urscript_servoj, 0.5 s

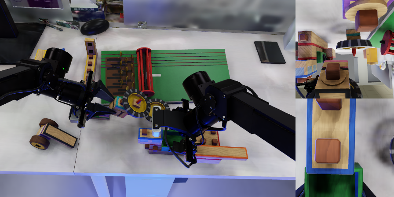R joints 28 105 77 -50 -21 -62, 305 -71 63, -3 40 -91, 100 4 -1, 52. L joints -9 108 74 -33 58 -110, 372 99 103, 5 -87 -50, 100 3 4, 31. Camera -10 8 700, 57 0 -82, 7 -100 5
servoj([0.4807, 1.8287, 1.3431, -0.8739, -0.3642, -1.0824]) # right
rq_move(105) # right
servoj([-0.1543, 1.8857, 1.2852, -0.5811, 1.0136, -1.9209]) # left
rq_move(165) # left

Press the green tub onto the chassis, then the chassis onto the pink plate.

servoj([0.4288, 1.7244, 1.3553, -0.9073, -0.4453, -0.9404]) # right
rq_move(223) # right
servoj([-0.1512, 1.8455, 1.2068, -0.3783, 1.0472, -1.6403]) # left
rq_move(255) # left
